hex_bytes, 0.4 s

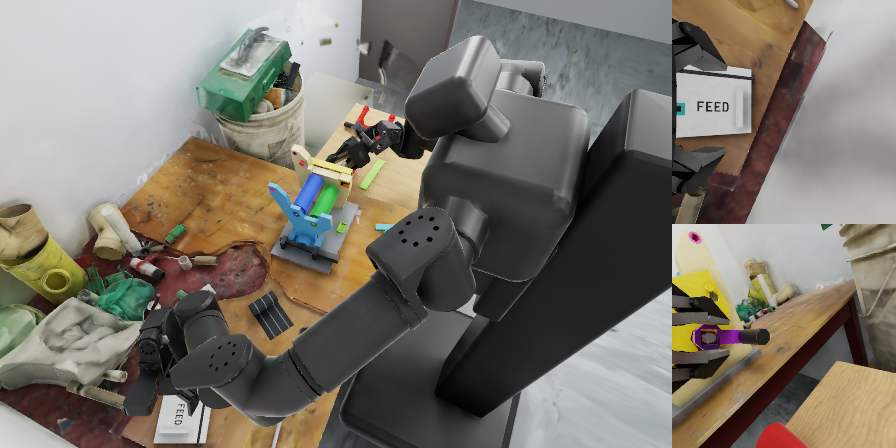R -21 935 858, -83 39 -40, 49 85 -20, 30. L -354 944 182, -6 86 -50, -100 -7 -1, 85. Camera 1028, 0 82 58, 100 0 0

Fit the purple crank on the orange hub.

7ED801815800800800FFF800800800800800800354
